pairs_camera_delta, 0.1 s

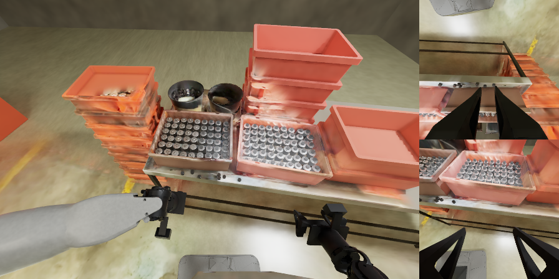R 335 249 535, 2 -28 96, 100 2 -2, 89. L -126 228 590, 2 35 94, -99 -9 6, 25. Base. Camera 743, 0 -60 -80

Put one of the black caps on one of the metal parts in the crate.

R: position x=+0 y=+0 z=+0 rotation rx=+0.0 ry=+0.0 rz=+0.1 | L: position x=+0 y=+0 z=+0 rotation rx=+0.0 ry=-0.1 rz=+0.0 grip=-1 | base forward=+4 left=-10 turn_left=+0.2
